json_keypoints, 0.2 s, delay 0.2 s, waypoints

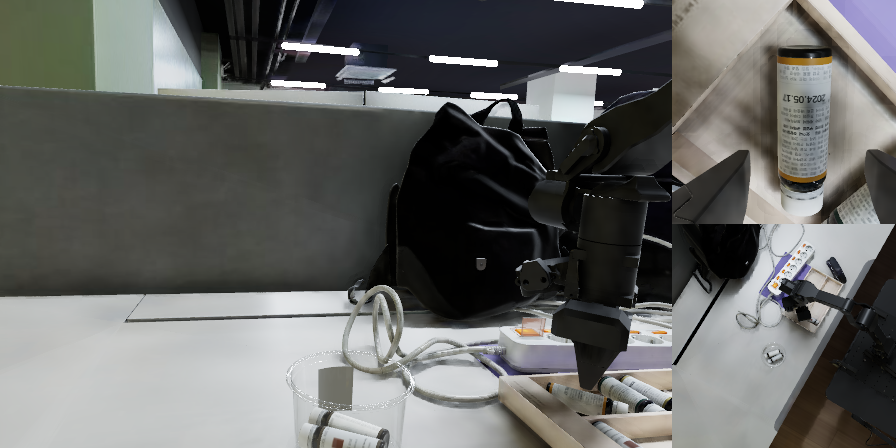R 443 0 57, 5 0 -100, 68 -74 3, 43. Camera 38 377 261, 97 -21 -11, -21 -98 3
{"arm": {"points": [437.0, -0.3, 176.6, 421.4, 23.2, 55.7, 464.4, -23.4, 57.8]}}

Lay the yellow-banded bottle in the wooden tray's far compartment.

{"arm": {"points": [435.1, 0.7, 201.5, 419.6, 22.7, 80.3, 462.9, -24.0, 83.0]}}
